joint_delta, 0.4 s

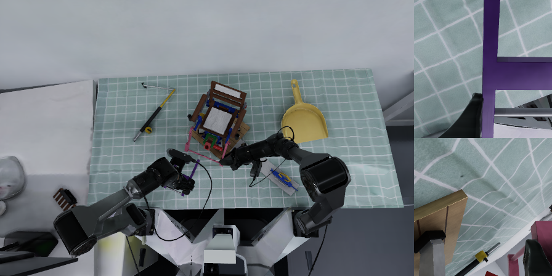R joints 24 103 -42 82 52 86, 213 -12 87, -10 81 -58, -74 33 59, 14. L joints -49 72 -45 0 68 -26, 126 156 137, 0 1 -100, -41 -91 -1, 79. Camera 0 -11 1062, 30 6 -95, 1 -100 -6

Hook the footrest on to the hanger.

R495505500502503494486 L500500500500500500460
